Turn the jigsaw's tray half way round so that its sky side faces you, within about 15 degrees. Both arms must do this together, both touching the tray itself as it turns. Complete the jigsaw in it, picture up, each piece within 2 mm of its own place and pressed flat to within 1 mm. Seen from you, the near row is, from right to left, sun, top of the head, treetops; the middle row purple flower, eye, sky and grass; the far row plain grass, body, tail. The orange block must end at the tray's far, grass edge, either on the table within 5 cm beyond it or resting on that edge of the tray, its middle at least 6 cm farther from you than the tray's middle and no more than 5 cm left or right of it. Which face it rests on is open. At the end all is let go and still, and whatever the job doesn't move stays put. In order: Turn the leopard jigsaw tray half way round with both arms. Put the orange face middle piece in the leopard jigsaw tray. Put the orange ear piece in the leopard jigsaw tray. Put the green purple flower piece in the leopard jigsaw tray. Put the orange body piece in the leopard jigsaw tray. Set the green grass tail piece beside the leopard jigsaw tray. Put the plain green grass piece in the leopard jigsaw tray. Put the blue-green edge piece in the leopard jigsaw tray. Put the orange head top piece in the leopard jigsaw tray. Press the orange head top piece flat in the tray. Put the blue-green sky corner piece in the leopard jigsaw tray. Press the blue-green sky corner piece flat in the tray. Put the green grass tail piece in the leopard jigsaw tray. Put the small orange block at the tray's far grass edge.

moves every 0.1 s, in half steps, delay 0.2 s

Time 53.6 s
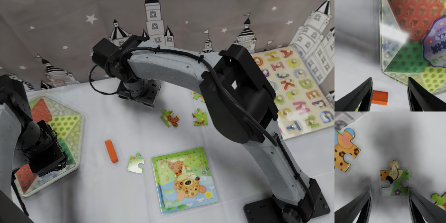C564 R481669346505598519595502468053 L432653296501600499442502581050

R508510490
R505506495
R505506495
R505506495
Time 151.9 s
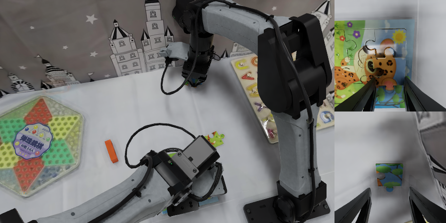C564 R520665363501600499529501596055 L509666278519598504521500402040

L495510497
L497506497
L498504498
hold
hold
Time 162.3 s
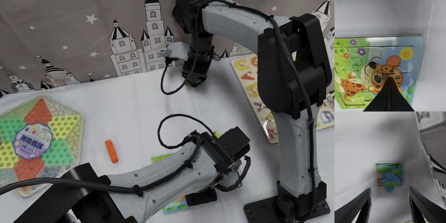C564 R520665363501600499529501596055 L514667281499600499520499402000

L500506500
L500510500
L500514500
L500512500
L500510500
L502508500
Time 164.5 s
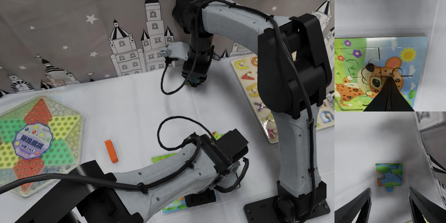C564 R520665363501600499529501596055 L514669281498600498520499402000

L503478503502500498540
L505480505503500497540
L507480506503500497535
L507480506503500497511
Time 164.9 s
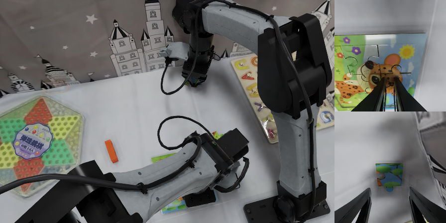C564 R520665363501600499529501596055 L514668281497600498520498402014

L507482506503500497505
L503486503
L500494500
hold
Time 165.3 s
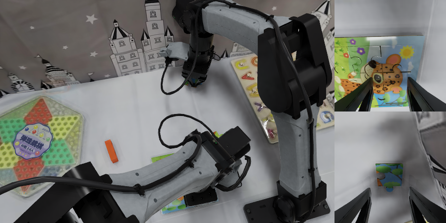C564 R520665363501600499529501596055 L514666281498600499520499402049

hold
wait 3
R500510500500502500500 L490482506500490500500
R498522500 L479462510500480500500
R498528498500504500500 L452440522500452500500
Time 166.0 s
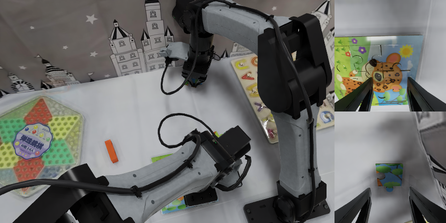C564 R520665363501600499529501596055 L514666281498600499520499402049

R501534496 L427430533500428500500
R501532496 L402452538498408502493
R498530498 L392476535495400503493
R501526496 L390498533493396503494
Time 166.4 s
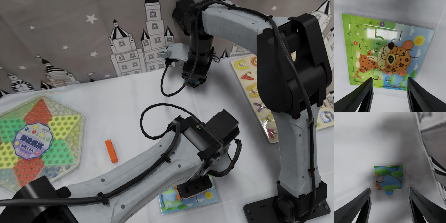C564 R520667363501600500530500595055 L508657286501600501543500410048

R501524494 L391510529491394504500
R502522492 L393512530491394502500
R501520494 L397510532494394501500
R502520492 L399510533496394501500
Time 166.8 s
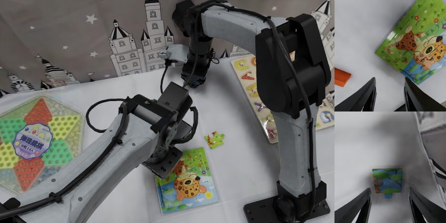C564 R520668363500600501530499595055 L490654295500600500584500446041

R502518492 L401510531496394501500
R502516492 L405514532496396499500
R501510496 L408520537496400499500
L431528534496422499500
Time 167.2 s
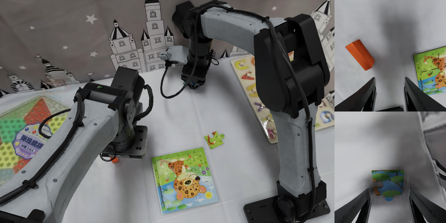C564 R520670363501600500531500595055 L473654301500600500600500500041

L455534529498442500500
L481528520500466500500
L493520515500482500500
L496516509500490500500
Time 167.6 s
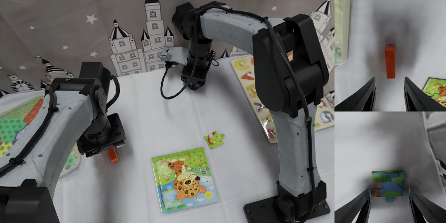C564 R520671363501600499531500595055 L462656305500600498592501539041

L497514505
L497514505
L495514503
L495512503
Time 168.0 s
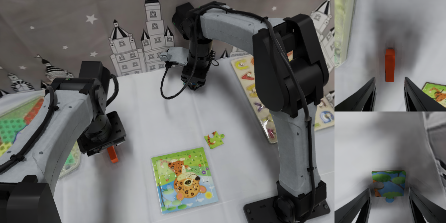C564 R520671363501600499531500595055 L461657306500600499590500543041

L498508502
L500504500
hold
L501502496
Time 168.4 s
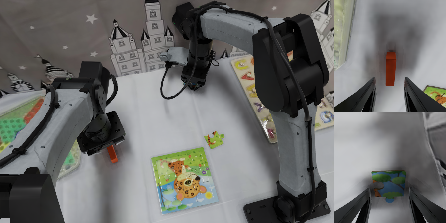C564 R520671363501600499531500595055 L461658306500600499590501544041

L501502496
L501502496
L501502496
L501502496
L501502496
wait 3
R500500500500502500471
R500500500500500500471
R500500498500500500484
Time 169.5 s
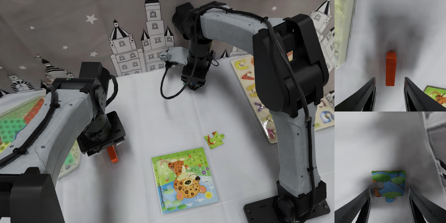C564 R520671363501600499531500595049 L461658306500600498590501544041

R502500498500500500489
R502482498500500500489
R502464498500500500489
R499440494500498500490
R500418492500496500490
R490422469502474502490
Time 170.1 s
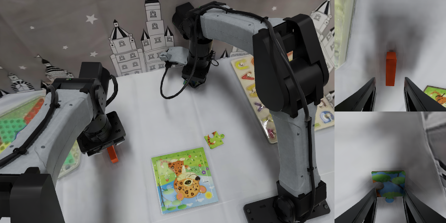C564 R520671363501600499532501595038 L461659306500600498590501544041

R483432445503454503490
R475444400503422503490
R463450371505398505490
R457456363507384508490
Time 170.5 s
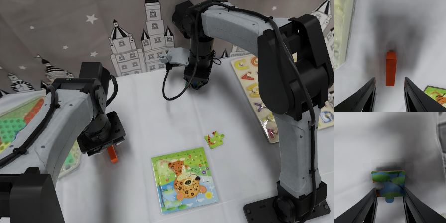C564 R521666357503600496522503598038 L461659306500600498590501544041

R455458371510378512490
R453460379510376512490
R455466377508376512490
R454468375508376512490
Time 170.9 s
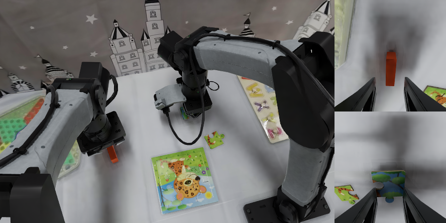C564 R516665332505600495468507594038 L461659306500600498590501544041

R457470372506378511490
R459470370504378511490
R459470370504378511490
R463486373502382511490
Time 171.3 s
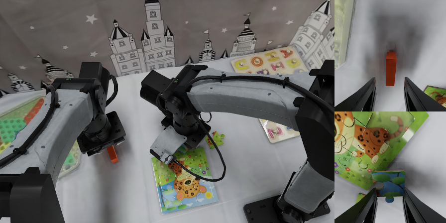C564 R511664312505600497423506564038 L461659306500600498590501544041

R466502374502388509490
R472510406500412508490
R476510433500434508490
R480502469502462511490
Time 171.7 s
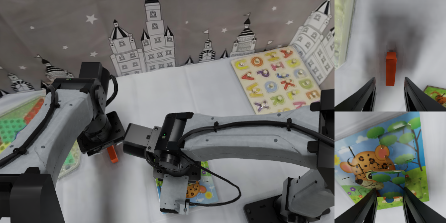C564 R505665287505600499400505502038 L461659306500600498590501544041

R487500483501478506490
R492496490501486504490
R492492492499490504490
R495490495500492502490
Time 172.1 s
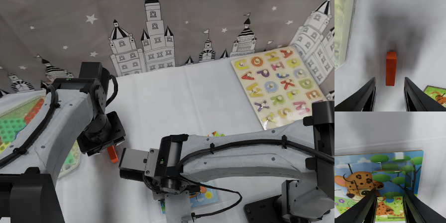C564 R503668281502600500402502483038 L461659306500600498590501544041

R497490495500494502490
R499488494500494502490
R499488496500494502490
R499488496
R498488498
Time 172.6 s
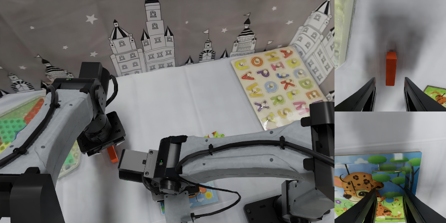C564 R503668281502600500402502482038 L461659306500600498590501544041

R498488498
R498488498
R498490500
R496492499
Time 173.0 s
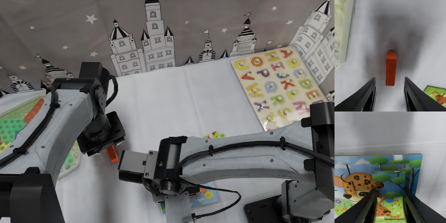C564 R503668281502600500402502479038 L461659306500600498590501544041

R496496499
R496496499
R494498499
R496498499
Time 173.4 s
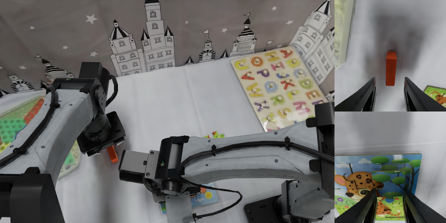C564 R503667281502600500402502479039 L461659306500600498590501544041

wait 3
R497502497
R493504492
R490506490
R490506490
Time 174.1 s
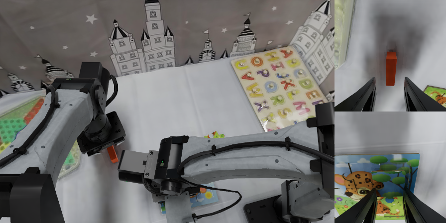C564 R503667281501600500402501479039 L461659306500600498590501544041

R490508492
R491512494
R493512496
R494514499
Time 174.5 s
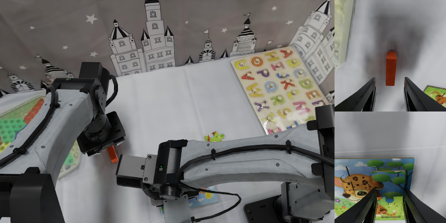C564 R502666279500600500403500478039 L461659306500600498590501544041

R496514501
R496514501
R496514501
R496514501
R498512502
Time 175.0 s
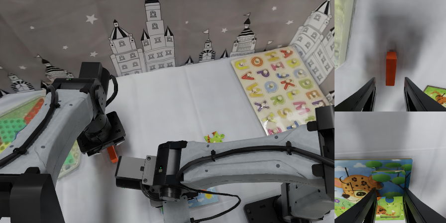C564 R501666278500600500402500478039 L461659306500600498590501544041

R498506500
hold
hold
hold
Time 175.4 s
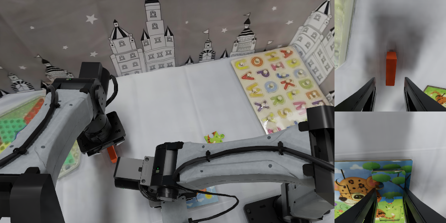C564 R501668278501600500402501479039 L461659306500600498590501544041

hold
R506502499
R510502500501500496490
R506502501
R502502500
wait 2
R504498501
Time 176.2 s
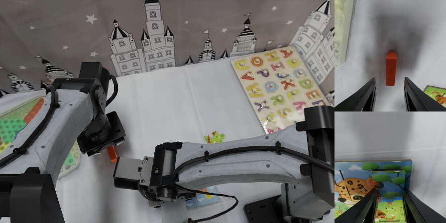C564 R500668278501600500402501479039 L461659306500600498590501544041

R506498501
R506498501
R506500501
R504500501
hold
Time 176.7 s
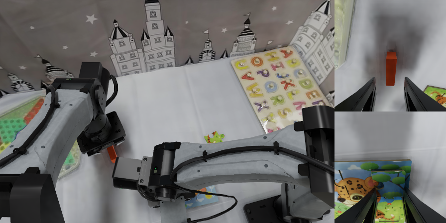C564 R500668278502600500402502479039 L461659306500600498590501545041

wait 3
R504500501502500502490
R508500500501500504490
R504500501
R500500502
R496498501
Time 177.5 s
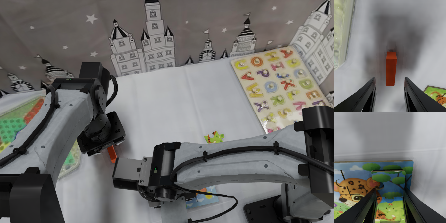C564 R501668278503600500402503479039 L461659306500600498590501545041

R496496501
R496496501
R496496501
R496496501
R496496501
R498498502
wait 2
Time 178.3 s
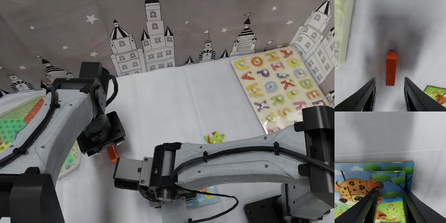C564 R501668278502600500402502479039 L461659306500600498590501545041

hold
hold
hold
hold
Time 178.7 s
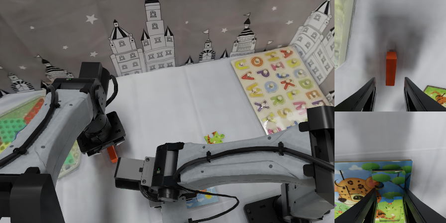C564 R501668278500600500402500479039 L461659306500600498590501545041

hold
R504500501
R508500500498500498490
R504500501
R498498502
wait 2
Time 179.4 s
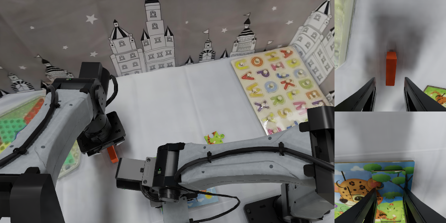C564 R501668278501600500402501479039 L461659306500600498590501545041

hold
hold
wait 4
R502504498
R500504498
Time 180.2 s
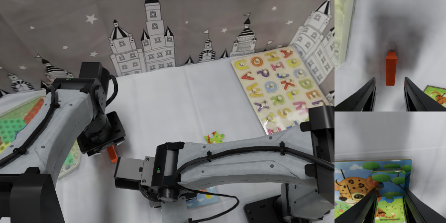C564 R501667278501600500402501479039 L461659306500600498590501545041

hold
hold
hold
hold
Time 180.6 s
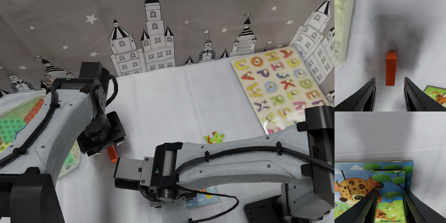C564 R501668278502600500402502479039 L461659306500600498590501545041

R498500498500500500514
R500500498500500500513
R500500500500500500510
hold
hold
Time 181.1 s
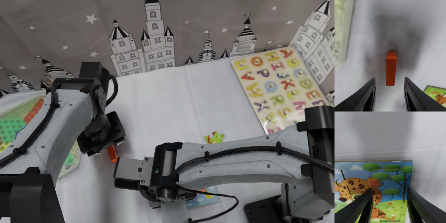C564 R501668278502600500402502479050 L461659306500600498590501545041

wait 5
R500482500
R500462500
R500458498500504500500
R500460498500510502500
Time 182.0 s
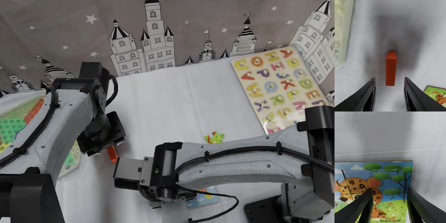C564 R501667278502600500402502479050 L461659306500600498590501545041

R508472492500534502489
R507480487502556502489
R506484481502584502481
R505486477502600502487
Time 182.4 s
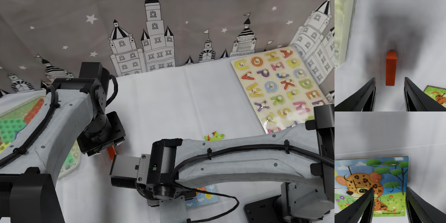C564 R501664278503600500402503483046 L461659306500600498590501545041

R506488475501612504481
R508490473501620504487
R510490472501622504485
R512494472502624502491
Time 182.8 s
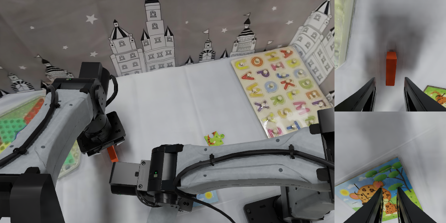C564 R501663275503600500405503530019 L461659306500600498590501545041

R512496474502624502490
R512496474502624502500
R511504478502610502500
R509512479501596504500
